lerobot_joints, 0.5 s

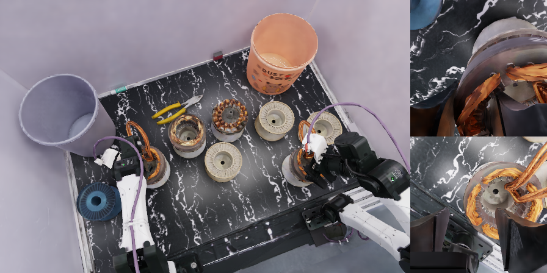R joints 14 51 62 -71 -14 -20, 164 -231 210, 42 35 -84, 63 -78 -1, 57. L joints -4 100 81 -62 -19 -50, 336 309 116, 20 31 -93, 74 -67 -7, 36. Camera 122 145 1045, 29 -11 -95, -33 -94 0
{"right_j1.pos": 14.3, "right_j2.pos": 50.5, "right_j3.pos": 61.9, "right_j4.pos": -71.1, "right_j5.pos": -14.5, "right_j6.pos": -20.2, "right_grip.pos": 65, "left_j1.pos": -4.2, "left_j2.pos": 100.0, "left_j3.pos": 81.1, "left_j4.pos": -61.9, "left_j5.pos": -19.1, "left_j6.pos": -50.0, "left_grip.pos": 41}

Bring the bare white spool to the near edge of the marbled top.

{"right_j1.pos": 14.3, "right_j2.pos": 50.5, "right_j3.pos": 61.9, "right_j4.pos": -71.1, "right_j5.pos": -14.5, "right_j6.pos": -20.2, "right_grip.pos": 65, "left_j1.pos": -4.4, "left_j2.pos": 97.8, "left_j3.pos": 85.9, "left_j4.pos": -65.6, "left_j5.pos": -18.9, "left_j6.pos": -50.6, "left_grip.pos": 0}
